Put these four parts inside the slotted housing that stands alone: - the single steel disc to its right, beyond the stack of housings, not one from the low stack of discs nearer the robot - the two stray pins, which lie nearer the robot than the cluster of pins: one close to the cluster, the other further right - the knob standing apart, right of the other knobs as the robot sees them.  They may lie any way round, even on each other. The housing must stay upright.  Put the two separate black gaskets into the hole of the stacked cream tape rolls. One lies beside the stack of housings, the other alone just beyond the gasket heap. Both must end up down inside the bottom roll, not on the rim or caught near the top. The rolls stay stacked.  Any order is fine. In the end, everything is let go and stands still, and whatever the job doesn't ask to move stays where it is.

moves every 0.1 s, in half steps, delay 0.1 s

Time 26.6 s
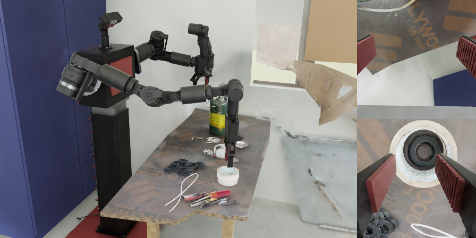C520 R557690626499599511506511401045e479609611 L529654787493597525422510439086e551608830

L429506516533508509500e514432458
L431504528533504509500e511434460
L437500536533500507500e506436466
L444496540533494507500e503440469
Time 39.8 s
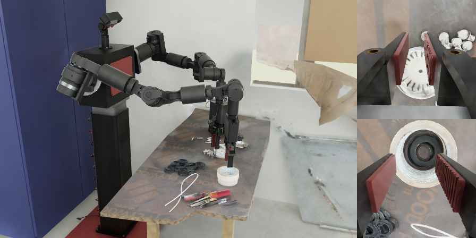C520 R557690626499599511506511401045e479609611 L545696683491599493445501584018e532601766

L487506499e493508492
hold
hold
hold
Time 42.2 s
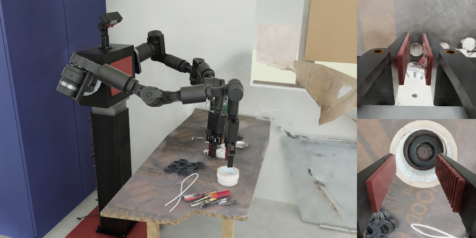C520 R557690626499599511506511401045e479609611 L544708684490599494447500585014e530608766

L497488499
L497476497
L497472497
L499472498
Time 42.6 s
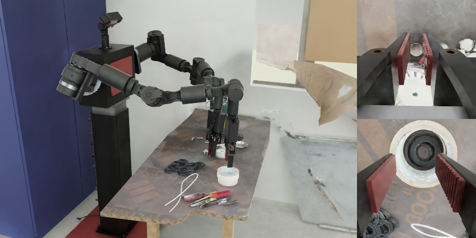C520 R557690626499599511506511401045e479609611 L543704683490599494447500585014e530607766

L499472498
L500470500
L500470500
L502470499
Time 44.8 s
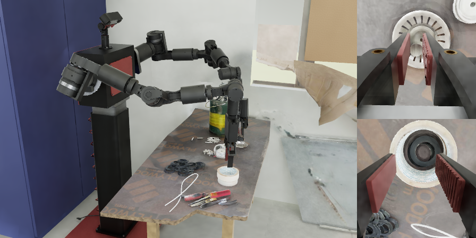C520 R557690626499599511506511401045e479609611 L586700717509599493411511545014e549589795

hold
L500510500
L500520500
L500522500
L499520498
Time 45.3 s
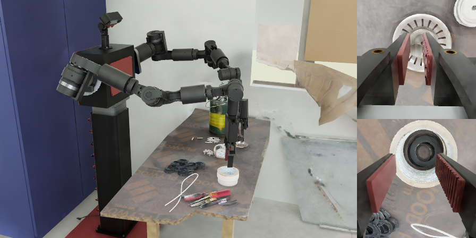C520 R557690626499599511506511401045e479609611 L585702716509599492411512545014e549590795

L500518500
L500516500
L500514500
L500508500
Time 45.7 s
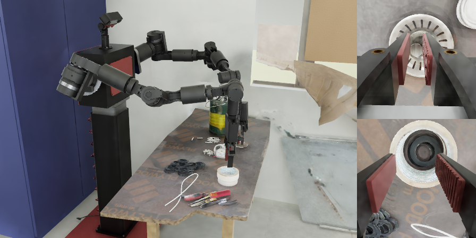C520 R557690626499599511506511401045e479609611 L585705716509599492411511545014e549591794

L500502500500500500514
L500500500500500500507
L500500500500500500505
hold
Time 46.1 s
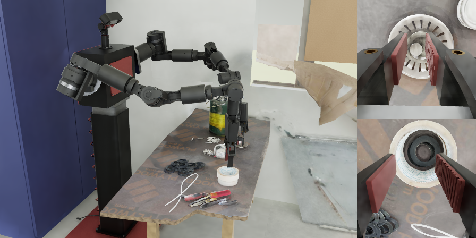C520 R557690626499599511506511401045e479609611 L585706716509599492411511545021e549591794

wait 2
L500488500
L500476500
L500472500
L502472499
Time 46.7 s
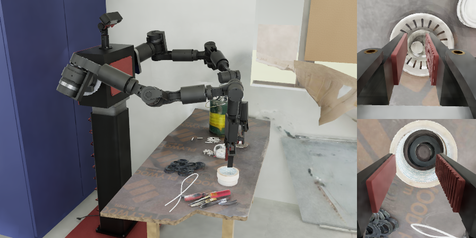C520 R557690626499599511506511401045e479609611 L586702716509599493411512545021e549590795

L500484500
L500494500
hold
hold
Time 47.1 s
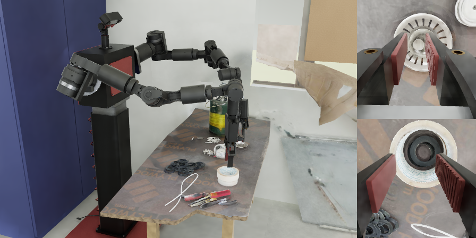C520 R557690626499599511506511401045e479609611 L586701716509599493412512545021e549589795

hold
L496500500502504499500e499498498
L482500504504510499500e501494502
L466500511504518499500e504486511
L451500518506526498500e504480518
L440500527509532497500e505476519
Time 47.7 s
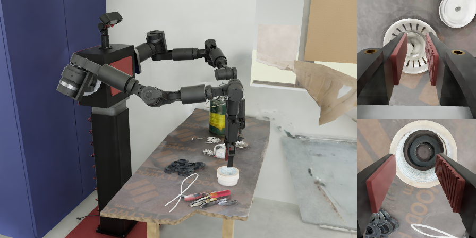C520 R557690626499599511506511401045e479609611 L577701719509599495420510559021e550586798

L425502532509538497500e504472522
L413504543509542497500e505470526
L407504554510542498500e504470528
L403504560511542500500e502472529
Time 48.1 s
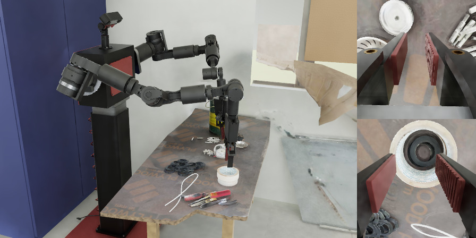C520 R557690626499599511506511401045e479609611 L558702729510599500441506581021e551580803

L404502563509542501500e502472529
L407500564507538502500e502474529
L415500564507534502500e501478525
L427500555505530502500e501482519
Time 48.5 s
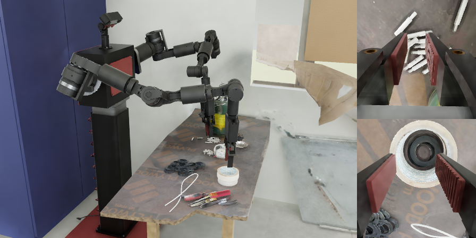C520 R557690626499599511506511401045e479609611 L540702742509600502465501594021e551575808

L445498542503520503500e500486517
L469498524503512501500e499492509
L491500510e499498503
hold
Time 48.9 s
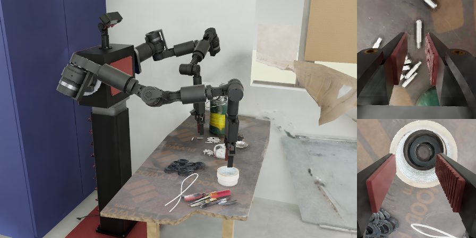C520 R557690626499599511506511401045e479609611 L534702747509600503472499596021e551574810

hold
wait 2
L498510501e501506497
L496530501e502516493
L497534503e501518491
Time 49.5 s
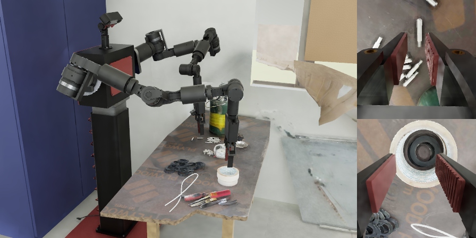C520 R557690626499599511506511401045e479609611 L534705747509600503473500596021e551574810

L497518503e500510496
L498504501
hold
hold
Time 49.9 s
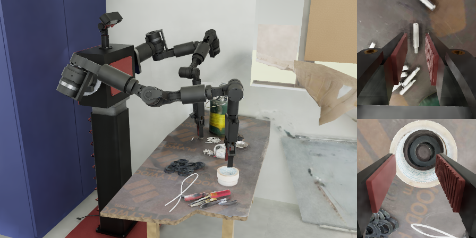C520 R557690626499599511506511401045e479609611 L533706747509600503472499596021e551576809

hold
L499504498500494500500
L497508499500492500500
L500512500
L500514500
L501514502e505528507
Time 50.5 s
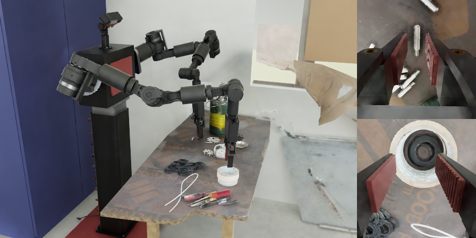C520 R557690626499599511506511401045e479609611 L533708747509600503470500595021e551578809

L501514502e504530511
L498510501501498502479
L500502500500500500478
L502500499500500500490
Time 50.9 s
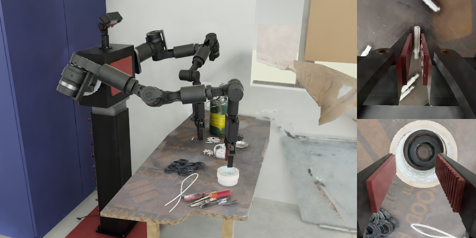C520 R557690626499599511506511401045e479609611 L534710747509600503469500595005e552581809

L500500500500500500495
L500500500500500500495
L500500500500500500495
L500488500
L500476500
L500472500
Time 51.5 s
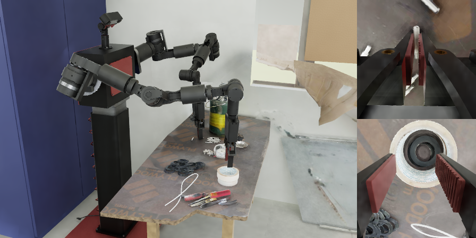C520 R557690626499599511506511401045e479609611 L533708747508600504469499595005e552580810

L502470499
L502470499e502504516
L501482497e504514516
hold
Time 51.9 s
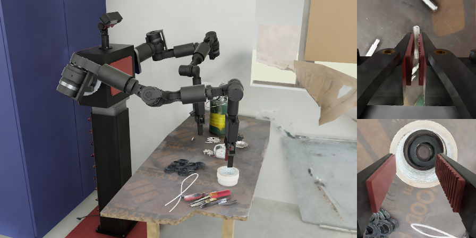C520 R557690626499599511506511401045e479609611 L533703746508600503469500595005e552579812

hold
hold
hold
L509500490497496499495e501504502
L539498462493482498495e502512499
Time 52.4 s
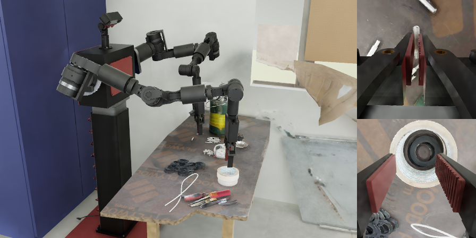C520 R557690626499599511506511401045e479609611 L535703745509600502466501594005e552581812

L574494430486466497495e500522496
L607490409479454495495e502530495
L628488408477446496495e500538496
L639486421478442498495e500542494
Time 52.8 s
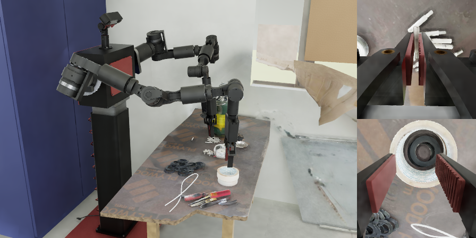C520 R557690626499599511506511401045e479609611 L559700727513599492436515575005e552587811

L640488440478442499495e500540496
L625492464481446501495e499536496
L597498481487458500495e499532498
L559502493494474500495e499520496
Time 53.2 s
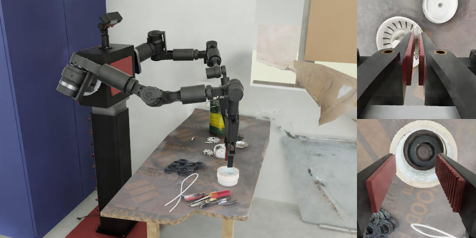C520 R557690626499599511506511401045e479609611 L582699720518597486415523548005e552593811

L520502497496490501495e500508500
hold
hold
hold
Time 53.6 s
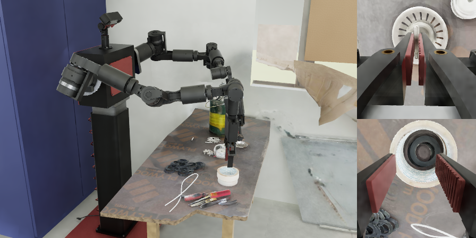C520 R557690626499599511506511401045e479609611 L585699719518597485413523544005e552595810

hold
L499510503
L499516503
L499518503
L499518503
L499516503
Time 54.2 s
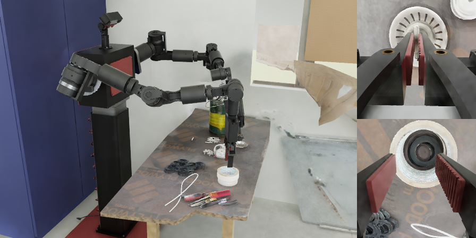C520 R557690626499599511506511401045e479609611 L584702720518597484413523544005e552596811

L499514503
L498506501500500500514
L500502500500500500508
L500500500500500500506
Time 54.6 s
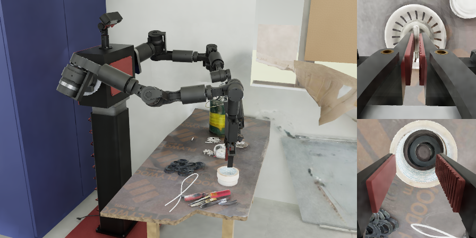C520 R557690626499599511506511401045e479609611 L584703720518597485413523544012e552597811

hold
hold
hold
L502488499500500500511
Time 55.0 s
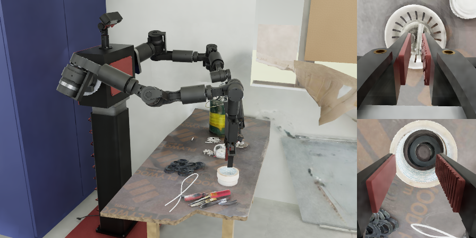C520 R557690626499599511506511401045e479609611 L584703720518597485413523544014e552596811

L500476500500500500511
L500472500500500500508
L500470500
L499482498
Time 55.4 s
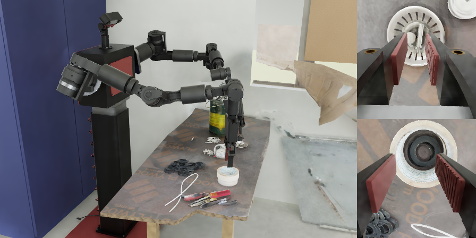C520 R557690626499599511506511401045e479609611 L584699720518597485413523543021e552595811

L502496499
L500500500
hold
L482504504501500502500e501502502
L437516515505498507500e500512506
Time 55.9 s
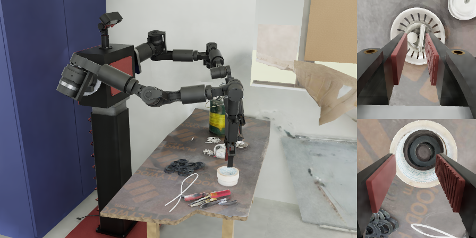C520 R557690626499599511506511401045e479609611 L582699720517597485413522544021e552595812

L381524529507496514500e500522511
L342526546511496519500e498530518
L324520561513498519500e497536520
L326508571514498516500e496538523
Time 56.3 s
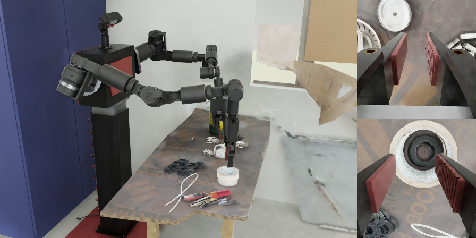C520 R557690626499599511506511401045e479609611 L553703729506600493409509540021e552600815

L341496576513498512500e496536523
L373488571509498507500e496532523
L406486558506498504500e497524520
L447490535e499514513
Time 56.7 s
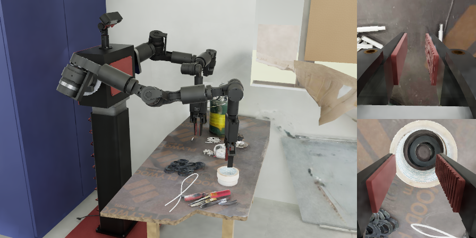C520 R557690626499599511506511401045e479609611 L524701744500600500407500538021e551606819

L480496514e498506507
L497500503
hold
hold
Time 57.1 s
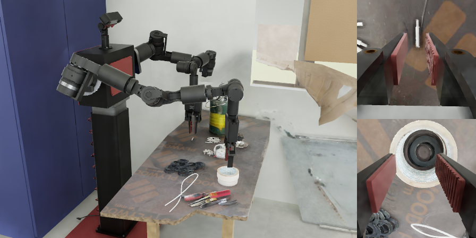C520 R557690626499599511506511401045e479609611 L523701745500600500407500538021e551608820

hold
L500514500500498500500e497506499
L500538500500494500500e496518500
L498542501500494500500e496520500
L496524501e497512499
L498506501
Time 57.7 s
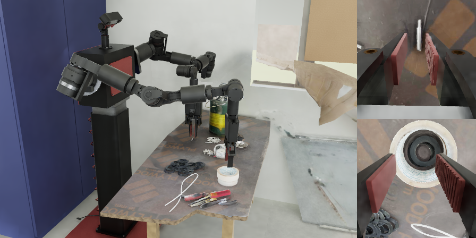C520 R557690626499599511506511401045e479609611 L523706745500600501406500535021e550610820

hold
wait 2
L497504499500504500500
L494508496500508500500
L495512498
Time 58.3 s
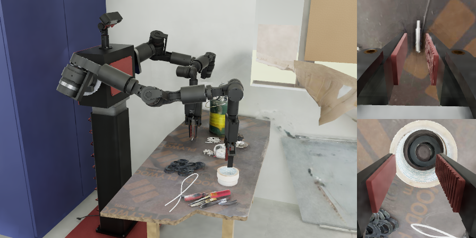C520 R557690626499599511506511401045e479609611 L522707745500600500407500537021e550611820

L500516500
L500516500
L500512500e494522502
L500506500500500500478e494520502
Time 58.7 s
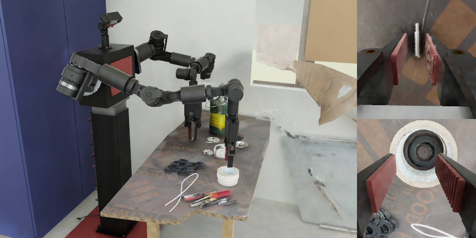C520 R557690626499599511506511401045e479609611 L522710745500600500407500538021e550612820

L498504501500498500478
L500502500500500500488
L500500500500500500493
L500500500500500500493
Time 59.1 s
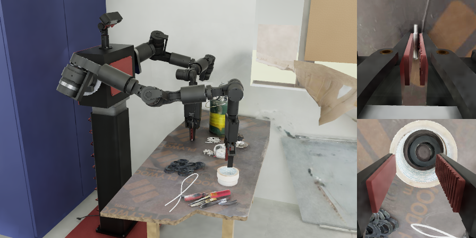C520 R557690626499599511506511401045e479609611 L522710745500600500407500538007e549614820

L500500500500500500493
L500488500
L500476500
L500472500
L499470498
L500470500
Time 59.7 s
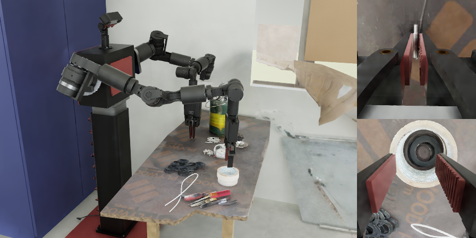C520 R557690626499599511506511401045e479609611 L521705745500600501407499538007e550613820

L502470499e500504500
L502484499e497512499
L497496499
hold
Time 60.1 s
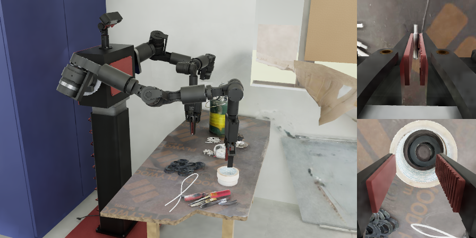C520 R557690626499599511506511401045e479609611 L522702744500600500407500537007e550612820

hold
hold
L510500492e501498497
L531504476497494499493e502496493
L564506455495484498493e502492489
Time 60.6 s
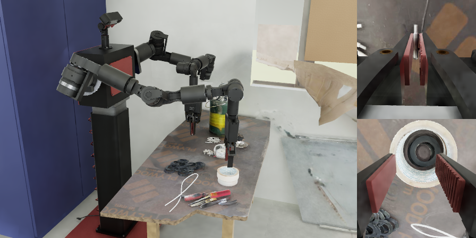C520 R557690626499599511506511401045e479609611 L527702742500600499406501534007e550612818

L597508439492478496493e502488482
L623506429490474495493e503486480
L644500429488472492493e502484476
L659494435488470490493e502484476
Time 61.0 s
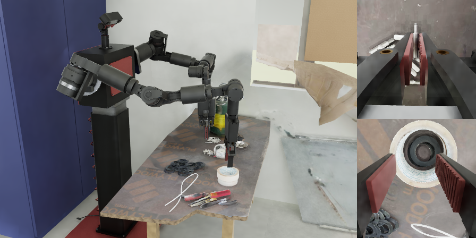C520 R557690626499599511506511401045e479609611 L549703729505600493402506518007e550610815

L663488444488470490493e502484476
L657482459488472490493e502484478
L639480472490476489493e502484482
L607480484492482490493e501488487
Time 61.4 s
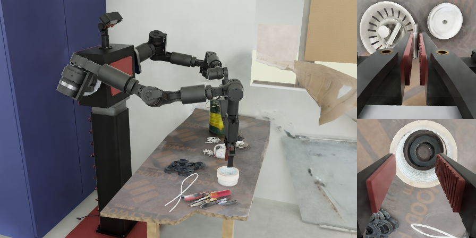C520 R557690626499599511506511401045e479609611 L584700719515598486401515496007e551607811

L565486491493490494493e500494494
L525496497e500498500
L504500500
hold
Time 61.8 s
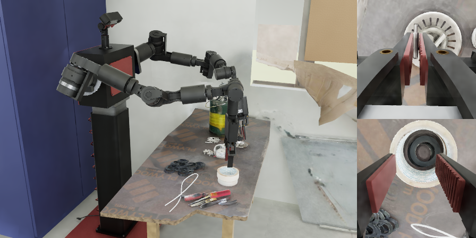C520 R557690626499599511506511401045e479609611 L590699718518597485402517493007e551606809

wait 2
L502510499
L503522501
L503526501
L501524504
